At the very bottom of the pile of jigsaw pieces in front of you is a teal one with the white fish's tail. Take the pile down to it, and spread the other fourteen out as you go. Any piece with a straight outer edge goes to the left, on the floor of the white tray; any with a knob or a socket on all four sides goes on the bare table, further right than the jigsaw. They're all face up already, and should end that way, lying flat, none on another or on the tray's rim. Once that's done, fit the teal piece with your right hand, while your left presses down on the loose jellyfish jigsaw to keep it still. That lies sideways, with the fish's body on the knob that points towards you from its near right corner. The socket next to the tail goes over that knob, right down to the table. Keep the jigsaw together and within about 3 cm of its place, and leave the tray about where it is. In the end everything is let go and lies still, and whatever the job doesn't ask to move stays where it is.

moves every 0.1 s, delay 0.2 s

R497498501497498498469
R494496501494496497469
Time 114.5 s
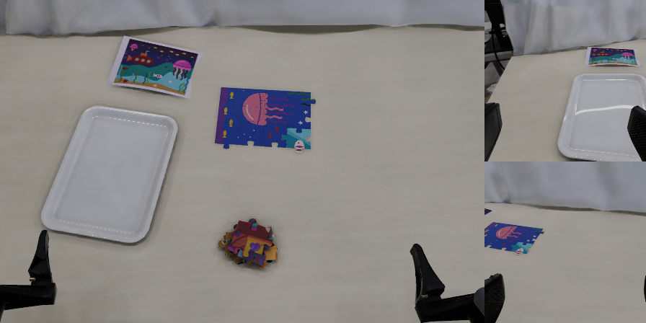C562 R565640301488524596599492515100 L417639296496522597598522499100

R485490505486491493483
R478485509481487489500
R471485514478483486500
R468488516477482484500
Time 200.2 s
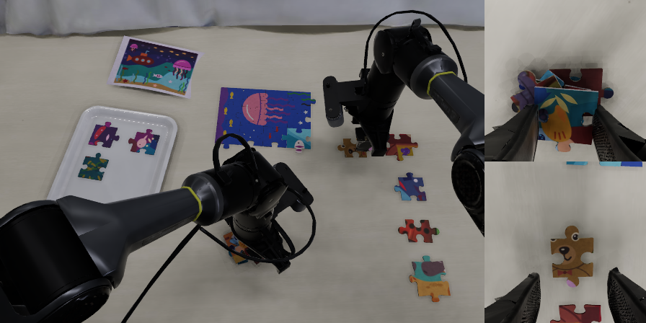C562 R547680360496600502498498600048 L498678308502600499552498414043

L435499540502473502500
L423503547502468503500
L420504549503467503500
L421504548503467503500
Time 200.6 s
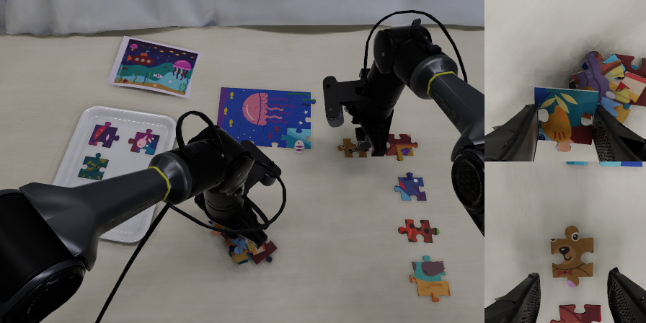C562 R547680360496600502498498600048 L484676317501600501568500427043

L421504547502467504500
L428505542501470504500
L436508538500473504500
L454513527500481503500
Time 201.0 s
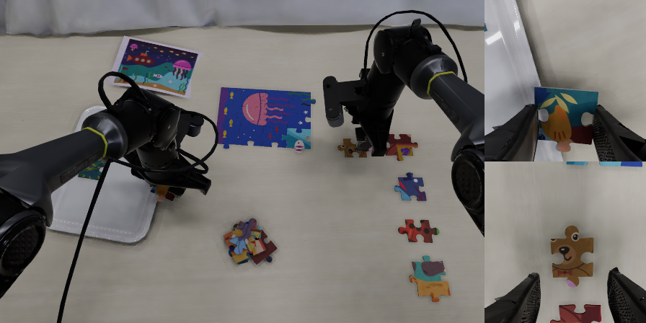C562 R547680360496600502498498600048 L459675334497600504590504457043

L468516518500487502500
L484520509499494501500
L495522504
L499518503
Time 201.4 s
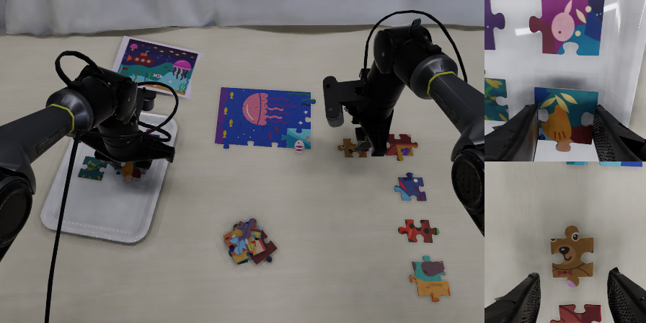C562 R547680360496600502498498600048 L445678343494600503597507477043

L499514502
L499511501
L499509500
L498509499
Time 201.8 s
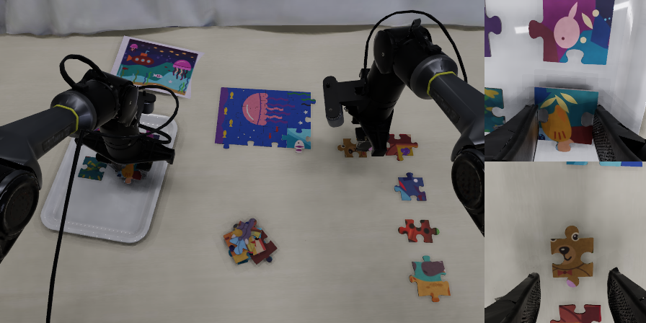C562 R547679360496600502498498600048 L445681344494600503597507477043

L498509499
L498509499
L498507498
L498505498
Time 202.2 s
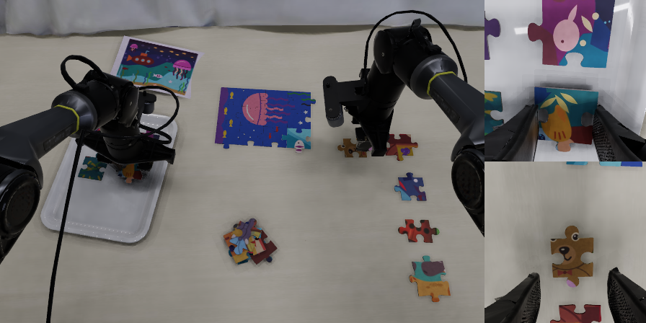C562 R547679360496600502498498600048 L445682344494600504597507478043

L498502499
hold
hold
hold
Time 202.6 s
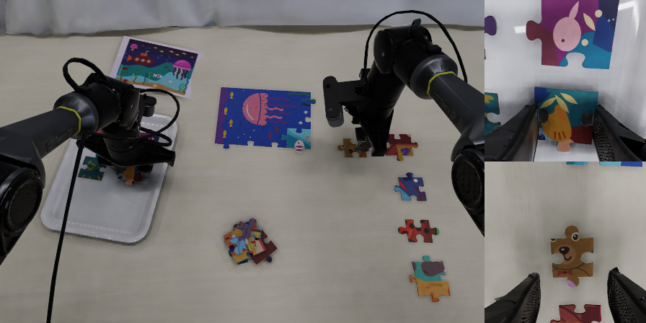C562 R547679360496600502498498600048 L445683344494600503597507478043

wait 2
R493500495500507500500 L500500500500500500514
R486500490500513500500 L500500500500500500509
R471501477500530501500 L500494499
R457502466500543501500 L499487499
R449503460500552502500 L499478498
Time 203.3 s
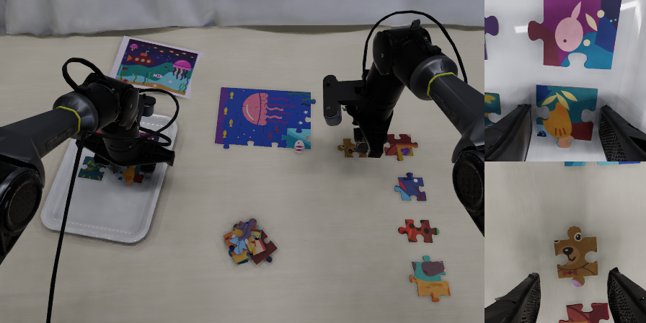C562 R546679358497600501508499600048 L444683344493600503597507478052

R447503458501555502500 L500470499
R448503458501556502500 L501471501
R448502458500557502500 L501475502
R449502458500557502500 L501482502
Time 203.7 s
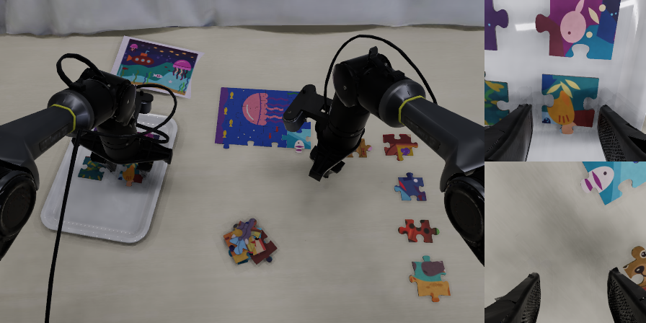C562 R532679345498600502560499580048 L444679343493600502597507479052

R449502457499557502500 L502487502
R450503457499557502500 L502490503
R450504457499557501500 L502490503
R454505460499552501500 L502491503
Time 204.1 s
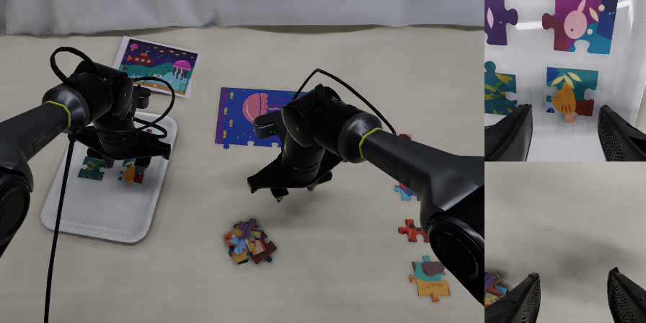C562 R516679330500600502596499529048 L444676343493600502597507479052

R458506463499547502500 L502491503
R470510474499534501500 L502492503
R480515483499523501500 L502495502
R489518491499512500500 L501498500
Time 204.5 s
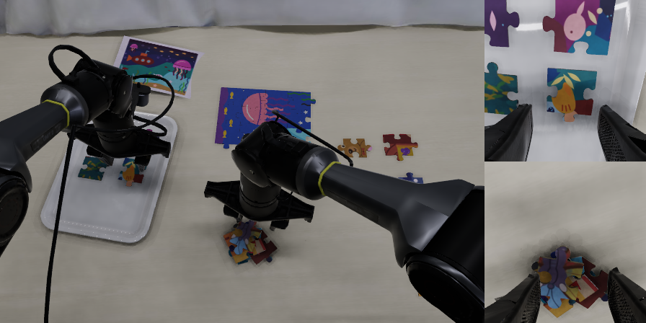C562 R502679316501600502596499472048 L444675343493600503597507479052

R494517496500506500500
R497515497
R499513497
R500511496
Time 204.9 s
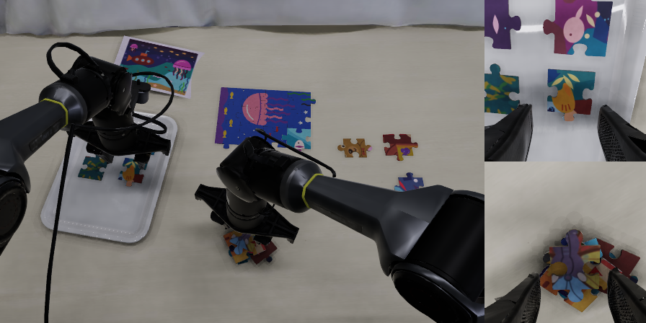C562 R498683313501600502591500458048 L444674344493600504597507478052

R500509496
R500508495
R501508495
R501506496
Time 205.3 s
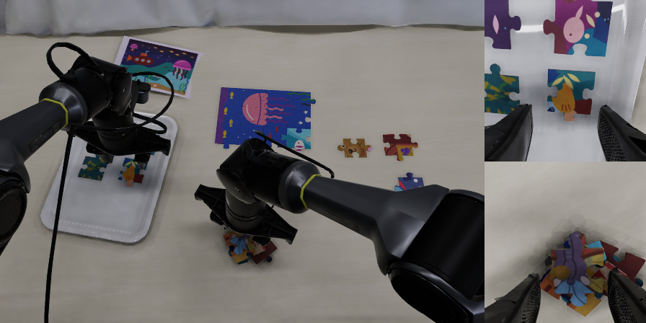C562 R498684313500600502590501457048 L444674344493600504597507478052

R500504498
hold
hold
hold
